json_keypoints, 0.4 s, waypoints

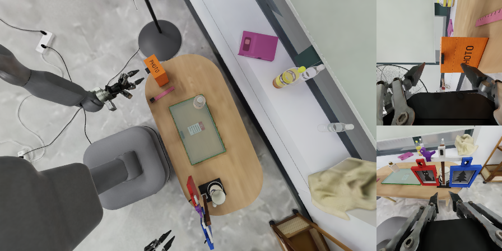R 167 -343 213, 81 15 -57, 19 -98 0, 29. L 292 453 137, 98 19 -6, -5 -1 -100, 88. Camera 411 54 841, 2 6 -100, 93 -37 0
{"right": {"points": [70.0, -361.1, 281.0, 162.3, -318.6, 212.6, 171.6, -366.8, 212.8]}, "left": {"points": [174.2, 430.0, 143.5, 288.9, 452.4, 83.1, 294.6, 453.9, 190.6]}}

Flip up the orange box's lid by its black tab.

{"right": {"points": [70.2, -360.5, 280.4, 162.4, -317.4, 212.0, 172.0, -366.9, 212.2]}, "left": {"points": [174.3, 430.9, 144.1, 290.3, 453.9, 109.2, 293.4, 454.5, 166.1]}}
